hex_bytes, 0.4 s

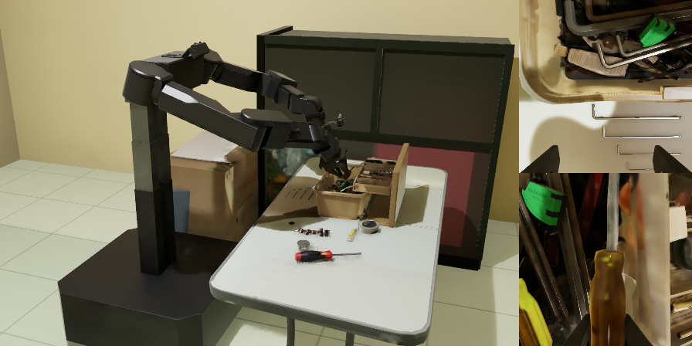R 302 688 1868, 56 81 16, 81 -49 -33, 20. L 246 647 2048, 28 95 -11, -34 0 -94, 60. Camera 818, 0 34 94, 100 0 0

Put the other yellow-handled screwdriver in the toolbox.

7C079A9618067F57F4DC1800800800800800800652
